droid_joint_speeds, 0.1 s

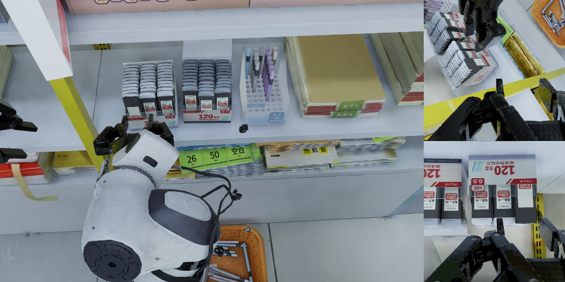R joints -25 -44 70 -121 -12 149 60, 417 152 121, 89 3 -45, -4 100 0, 46. L joints 0 -50 16 -126 -27 93 -40, 327 315 210, 34 -56 -75, -61 48 -63, 46. Camera -3 33 718, 52 -3 -85, -6 -100 0

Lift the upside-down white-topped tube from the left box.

[-0.10, -0.06, 0.12, 0.07, 0.00, -0.02, 0.06, 0.48, 0.00, 0.00, 0.00, 0.00, 0.00, 0.00, 0.00, 0.48]
